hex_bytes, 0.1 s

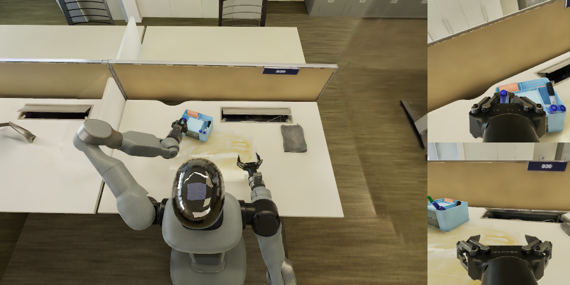R 191 1200 582, -12 28 95, 99 0 12, 102. L -179 1113 769, 15 44 88, 91 28 -29, 16. Camera 1301, 0 88 48, 100 0 0

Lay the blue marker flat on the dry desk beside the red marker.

8008008008008008000008D87FF755800800800FFF
